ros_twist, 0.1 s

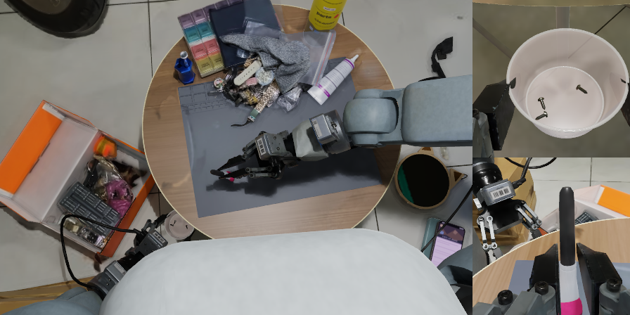R 253 30 97, -18 90 -40, 98 19 0, 14. L 174 134 -67, 57 -59 -57, -72 -69 0, 64. Camera 103 15 915, 21 -2 -98, -8 -100 0

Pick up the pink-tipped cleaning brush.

right_twist: {linear: {x: 0.006, y: -0.012, z: -0.002}, angular: {x: 0.00, y: 0.00, z: 0.00}}
right_gripper: {position: 0.000}
left_twist: {linear: {x: 0.000, y: 0.000, z: 0.000}, angular: {x: 0.00, y: 0.00, z: 0.00}}
left_gripper: {position: 0.061}
